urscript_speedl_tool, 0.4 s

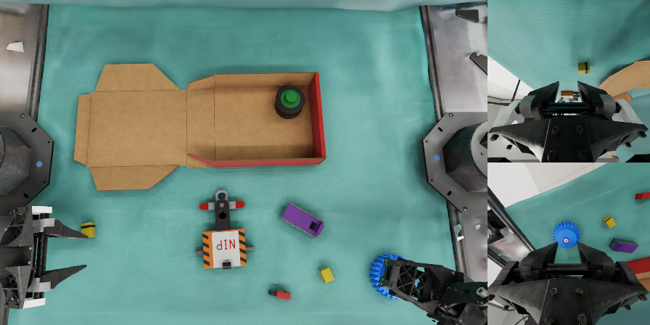R 296 593 -79, 0 100 -1, -94 0 34, 46. L -283 618 -29, 52 85 1, -6 2 100, 44. Camera 680, 2 98 21, 100 -2 0

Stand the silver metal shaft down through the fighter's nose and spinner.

speedl(in_tool([-0.007, -0.006, 0.034, 0.00, 0.00, -0.02]), a=5) # right
rq_move(148) # right
speedl(in_tool([0.035, 0.066, 0.012, -0.14, -0.01, -0.22]), a=5) # left
rq_move(82) # left
